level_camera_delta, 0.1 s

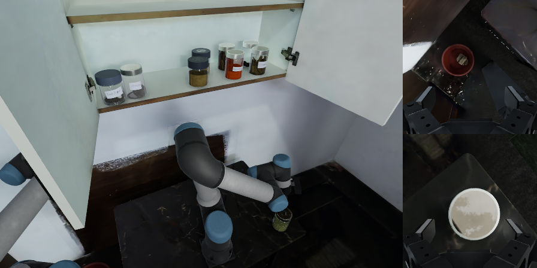R 417 951 630, 19 96 -19, -26 -14 -96, 85. L -607 779 602, 0 100 -1, 92 0 -38, 85. Camera 1099, 0 61 79, 100 0 0

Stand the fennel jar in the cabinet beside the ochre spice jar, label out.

R493487511494510483501 L500500500
